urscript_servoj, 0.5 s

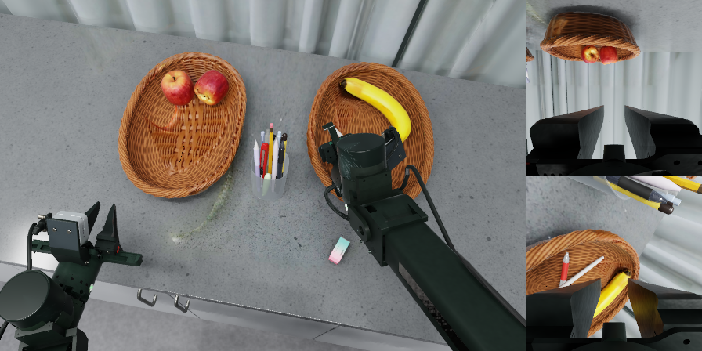R joints 23 100 65 -5 8 76, 454 -76 139, 75 17 -64, 50 48 72, 28. L joints 20 38 8 18 20 5, 284 292 159, 98 0 -19, 0 100 -1, 25. Camera 93 10 775, 42 5 -90, 14 -99 1
servoj([0.3984, 1.7375, 1.1417, -0.0934, 0.1448, 1.3331]) # right
rq_move(170) # right
servoj([0.3485, 0.6618, 0.1360, 0.3177, 0.3408, 0.0868]) # left
rq_move(180) # left

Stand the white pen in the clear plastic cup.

servoj([0.3103, 1.8589, 1.4173, -0.4653, 0.0844, 1.6453]) # right
rq_move(171) # right
rq_move(179) # left
